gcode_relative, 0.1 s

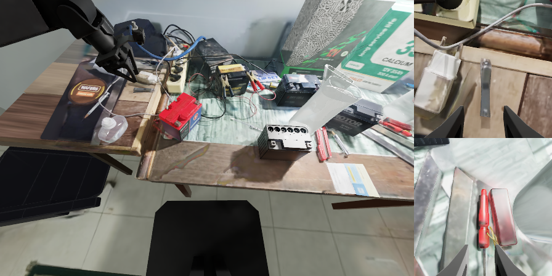R 438 -665 70, 42 46 -78, 78 -63 5, 22. L 611 246 100, 3 -31 -95, -100 -9 0, 34. Base. Camera 217 26 399, 49 -3 -87, -1 -100 2

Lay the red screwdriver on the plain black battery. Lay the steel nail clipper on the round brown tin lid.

T1 G91 G1 X0.0 Y-1.3 Z-0.1 A-0.1 B0.0 C-0.1 S23.2
T2 G91 G1 X0.0 Y-0.5 Z-0.3 A0.0 B0.0 C0.0 S35.0
